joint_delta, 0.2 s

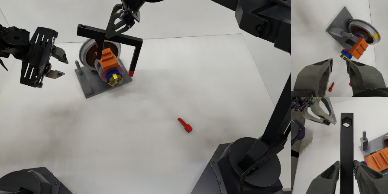R joints 24 14 -6 46 74 -65, 367 29 338, -12 72 -68, 96 -9 -26, 20. L joints -13 -21 38 -14 46 -69, 320 176 271, 41 -27 -87, 77 -41 49, 27. Camera -119 -3 715, 56 -8 -83, -15 -99 -1

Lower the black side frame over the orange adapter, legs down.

R525530422436554466480 L525500515526513611501
